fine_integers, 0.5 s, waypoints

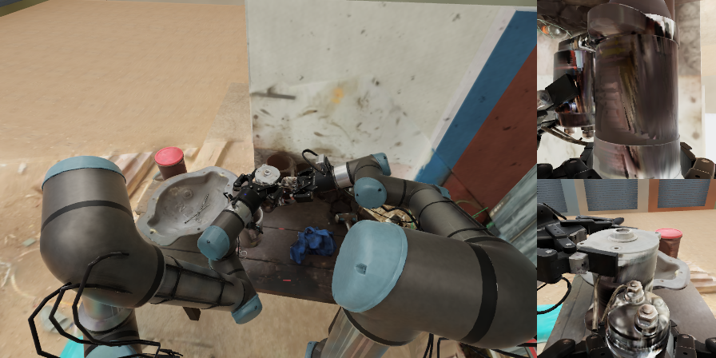R 530 -62 257, 9 86 -50, 99 -12 -3, 57. L 531 3 321, 92 -39 -8, 39 92 -2, 80. Camera -84 -32 925, 70 4 -71, 6 -100 1
52992,-6184,25698,-16971,-14875,-9471,5653,53101,315,32111,3109,16333,-3196,8023

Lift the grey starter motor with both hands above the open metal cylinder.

51724,-2705,25912,-16860,-15007,-9774,1596,51837,3800,32538,3053,16082,-3228,3988
